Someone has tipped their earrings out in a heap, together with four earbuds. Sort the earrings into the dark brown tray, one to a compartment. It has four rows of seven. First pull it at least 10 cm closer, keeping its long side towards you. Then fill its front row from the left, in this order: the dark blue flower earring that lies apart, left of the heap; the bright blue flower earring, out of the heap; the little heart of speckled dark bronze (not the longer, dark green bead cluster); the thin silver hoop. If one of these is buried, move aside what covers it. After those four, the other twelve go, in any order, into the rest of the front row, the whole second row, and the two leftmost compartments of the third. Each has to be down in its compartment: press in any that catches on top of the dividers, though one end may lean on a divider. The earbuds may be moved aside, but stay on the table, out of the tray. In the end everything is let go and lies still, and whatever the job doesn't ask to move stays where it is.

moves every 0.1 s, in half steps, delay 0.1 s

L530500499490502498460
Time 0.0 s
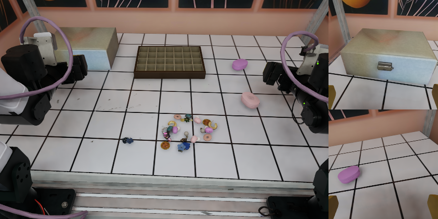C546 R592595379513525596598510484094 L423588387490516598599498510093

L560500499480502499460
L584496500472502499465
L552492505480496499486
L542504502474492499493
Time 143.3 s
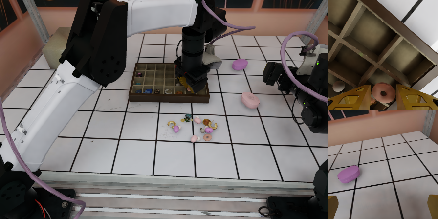C546 R592595379513525596598510484094 L519612377505600504559500419021

L502496498
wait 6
L500496502500502498514
L500496504500502498508
L502496502
L500496502
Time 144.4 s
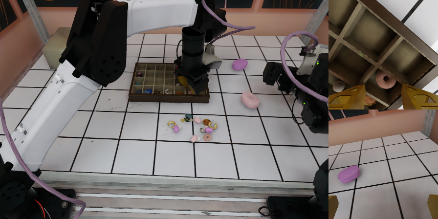C546 R592595379513525596598510484094 L519612377505600504559500419031

L500466502
L500436502
L505428474498492500509
L501440438492482504509
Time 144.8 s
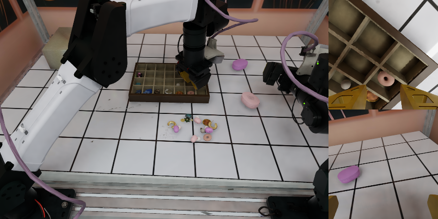C546 R592595379513525596598510484094 L522606379509599507559501420031

L488470424487480511506
L497472406488478509500
L503462402494474504500
L504452412498474500500
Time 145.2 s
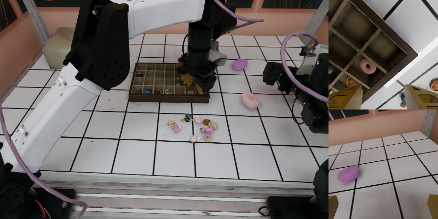C546 R592595379513525596598510484094 L522607369503600501566499425038

L516448419504470496500
L520454423504468494500
L517464429504470494500
L518468423502468494500
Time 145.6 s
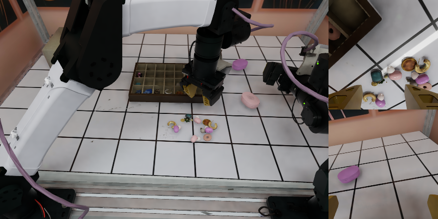C546 R592595379513525596598510484094 L523604355500600499575499434038

L518468425504468494500
L518464427504470494500
L514464449504478492500
L510474463504478492500
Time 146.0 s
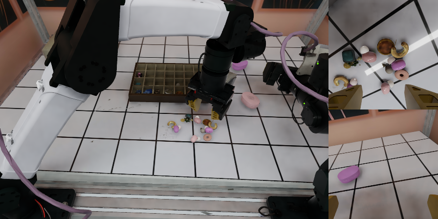C546 R592595379513525596598510484094 L526605343498600498582500443038

L507484472504478492500
L505490472502480494500
L507488472502484494500
L511482471504488492500
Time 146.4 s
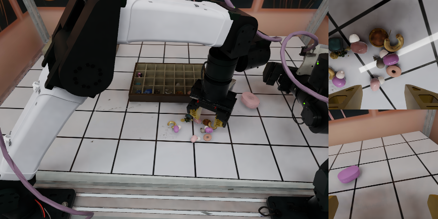C546 R592595379513525596598510484094 L526607339498600498588501452038

L509480476502488492500
L507478480502490492500
L505478488504494492500
L504482490504496492500
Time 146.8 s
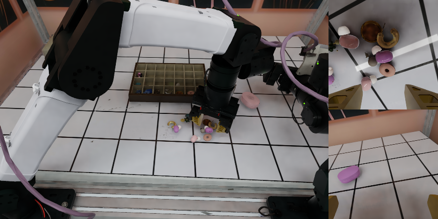C546 R592595379513525596598510484094 L527609336498600498590501456038

L502486490502498492500
L504478492504500492500
L506472494504500492500
L506468494504500492500
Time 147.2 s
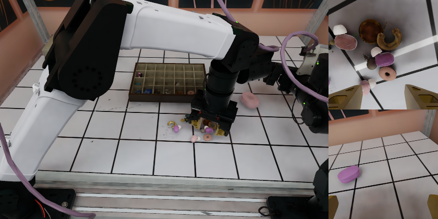C546 R592595379513525596598510484094 L527611336498600498590501457038

L504468494504500492500
L504468492504502492500
L504468492504502492500
L502470494502502494500
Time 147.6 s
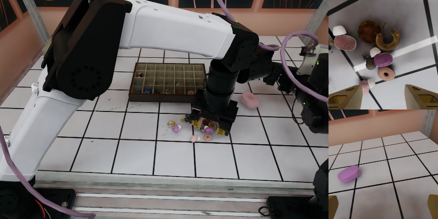C546 R592595379513525596598510484094 L528611335499600498591500457038

L502480496
L500494498
L498504498
L498504498
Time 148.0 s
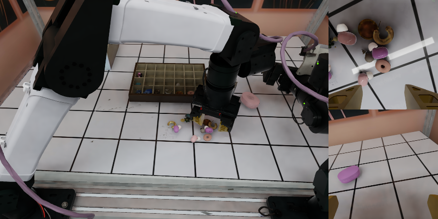C546 R592595379513525596598510484094 L528607335502600499590498457038

L498504498
L498504498
L498504498
L498504500
L498504500
L498504500
L498504500
L496524500500504502495
L494544500500508504495
L494556500500506502495
L500558502502506500500
L506544506
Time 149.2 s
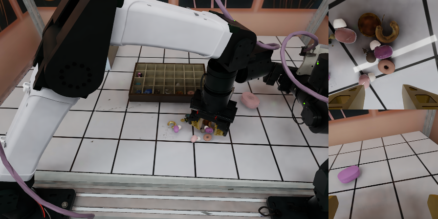C546 R592595379513525596598510484094 L526611334500600498590499456033

L512528507
L510522508
L506520506
L504530504
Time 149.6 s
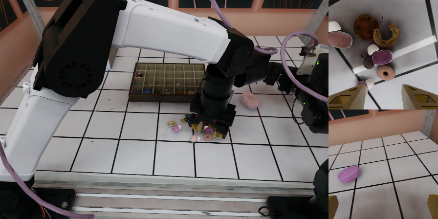C546 R592595379513525596598510484094 L527613334501600499590498456032

L504538504
L502540502
L502542502
L502538502
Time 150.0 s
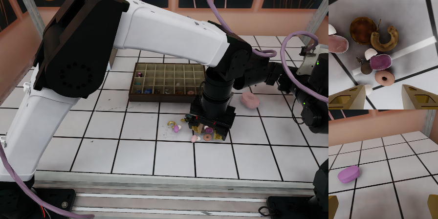C546 R592595379513525596598510484094 L527615334502600499589498455032

L502536502
L502530502
L500526502
L498524500500502504495
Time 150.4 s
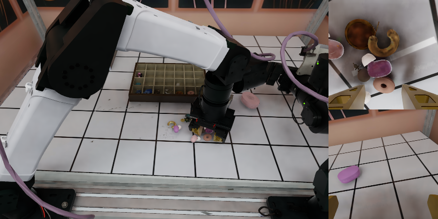C546 R592595379513525596598510484094 L528617335503600499589497455032

L498524500500502504495
L496520500500502504495
L498512500500502502495
L498508500500502502495
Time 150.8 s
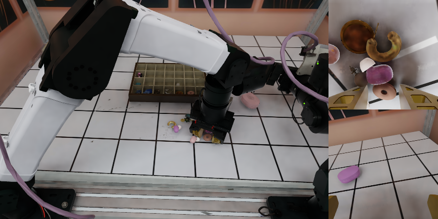C546 R592595379513525596598510484094 L527619335501600499589498455026

L498508498500500502495
L498506498498500500495
L498506498498500500495
L498506498498500500495
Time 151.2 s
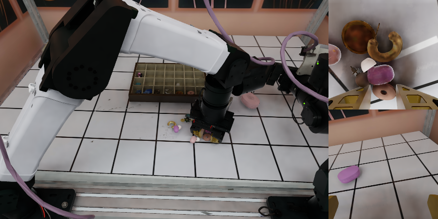C546 R592595379513525596598510484094 L527619335501600499589499454021

L498506498500500502495
L498484498500500502509
L498462498
L500430500
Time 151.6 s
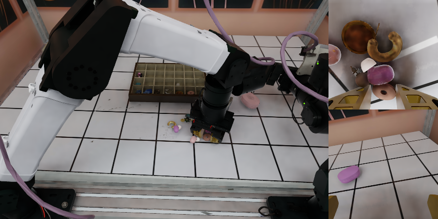C546 R592595379513525596598510484094 L527619335501600499589499454020

L500398500
L495398528502498498500
L483412553502498498500
L467428572504496498500
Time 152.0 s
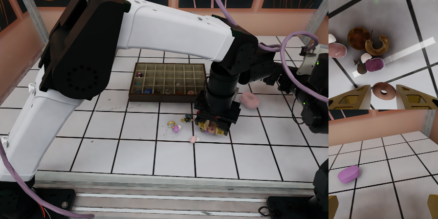C546 R592595379513525596598510484094 L530611336503600500588497453020

L467442566
L469448572504496498500
L478448575506500496500
L480448587508500494500
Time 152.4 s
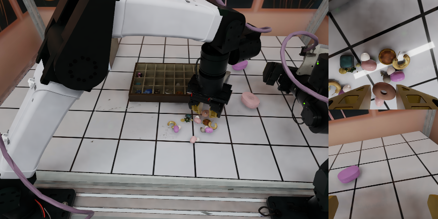C546 R592595379513525596598510484094 L527606347505600502590496456020

L481462567506500498500
L475474569504500500500
L475478571504500500500
L476476585506500498500
